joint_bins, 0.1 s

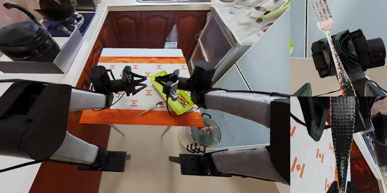R joints 11 92 39 36 -59 -82, 343 -17 176, 32 93 -16, 42 1 91, 8. L joints -3 97 33 60 75 -92, 321 48 181, 21 -98 -2, 10 0 99, 45. Camera 31 26 558, 49 3 -87, 4 -100 -2

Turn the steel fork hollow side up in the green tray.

128 130 128 135 127 129 0 123 128 127 130 123 126 117
